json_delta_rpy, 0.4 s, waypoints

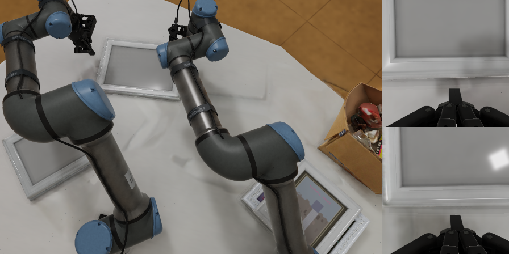R 721 179 85, -14 19 -97, 98 15 -11, 0. L 661 571 84, -7 -22 -97, -98 -15 11, 1. Camera 125 -14 1148, 30 9 -95, 28 -96 0

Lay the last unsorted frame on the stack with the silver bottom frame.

{"right": {"position": {"x": -0.6, "y": -4.6, "z": -63.7}, "rotation": {"roll": -2.1, "pitch": -0.6, "yaw": 1.1}}, "left": {"position": {"x": -9.3, "y": -1.1, "z": -63.3}, "rotation": {"roll": 1.7, "pitch": 0.5, "yaw": 0.5}}}
